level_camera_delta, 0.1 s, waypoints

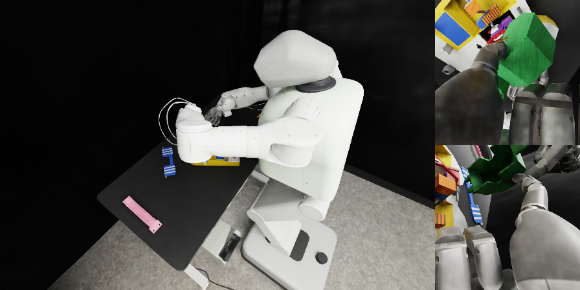R -77 795 889, -33 5 -94, 45 -87 -20, 92, tips -62 -46 199, -62 -158 197, -24 -79 96, -4 -83 91, 16 -88 80. L -117 752 797, -14 99 5, -15 -7 99, 50, tips -49 66 199, -49 127 200, -25 76 100, -5 79 94, 14 82 85. Camera 935, 0 74 67, 100 0 0

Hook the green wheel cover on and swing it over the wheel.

R500501501500500500503t500499500i500501500r500500500l500500500 L511501503495510508485t500500500r500500500
